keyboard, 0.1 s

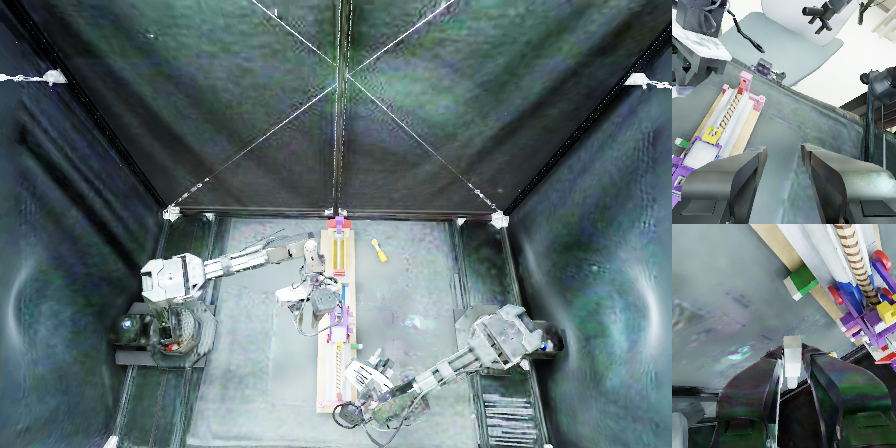R 116 1069 113, 1 85 52, -79 -31 53, 11. L -51 932 187, -3 69 -72, -90 -34 -29, 28. Camera 1216, 2 89 45, 100 -2 0

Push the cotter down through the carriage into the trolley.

R> a5 r3 s1 i1 q1 x11 L> d1 s2 k1
